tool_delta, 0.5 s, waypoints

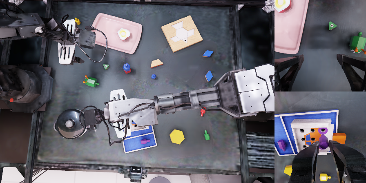R -41 629 14, 1 100 -1, -17 1 99, 16. L -214 618 255, 26 97 4, -6 6 -100, 69. Camera 708, 0 99 15, 100 0 0

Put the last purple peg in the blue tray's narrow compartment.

R496465478511544496485 L500500500
